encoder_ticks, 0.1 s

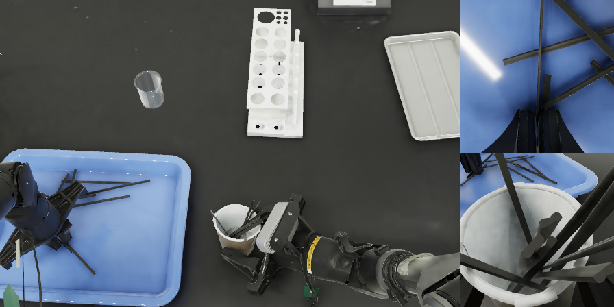R joints 31 119 -43 -44 -51 18, 311 22 44, 37 83 -41, 91 -41 -2, 54. L joints 6 105 -55 0 45 -46, 308 319 16, 4 0 -100, 78 -63 3, 1. Camera 5 -3 862, 48 5 -87, 4 -100 -4
2397,3397,1563,1549,1472,2254,54,2111,3248,1417,2044,2560,1530,1

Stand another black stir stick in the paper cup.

2397,3397,1563,1549,1472,2254,54,2123,3230,1414,2042,2599,1543,0
